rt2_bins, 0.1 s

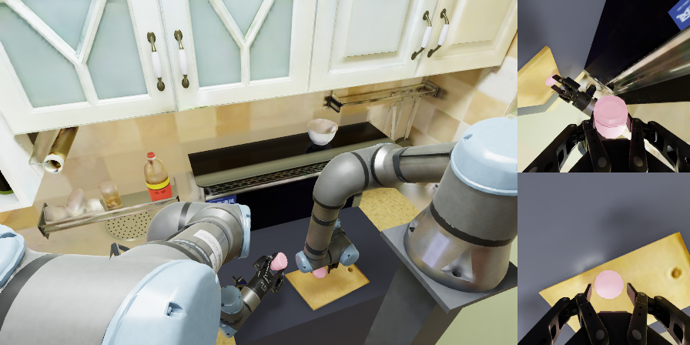R 482 -411 26, 0 0 -100, -38 -93 0, 73. L 458 -200 219, 54 -84 8, 50 40 76, 59. Camera -214 114 1203, 75 -26 -61, -32 -95 0

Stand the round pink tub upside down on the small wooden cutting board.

0 128 131 141 129 128 133 41 126 130 128 108 145 127 197
